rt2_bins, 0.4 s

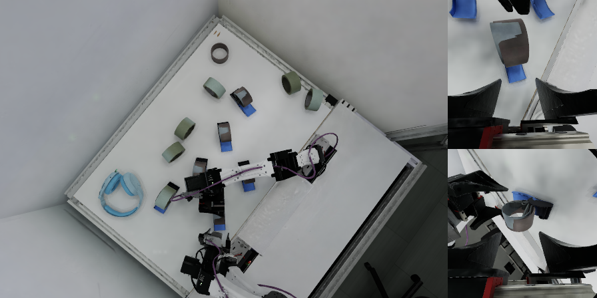R 193 129 109, -43 55 -71, 45 -55 -70, 91. L 123 231 66, 29 -75 -59, -88 -45 15, 81. Camera 292 -6 1184, 4 -6 -100, -78 -62 1

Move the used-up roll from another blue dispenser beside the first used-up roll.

0 128 128 128 128 128 128 0 125 124 121 132 116 111 29
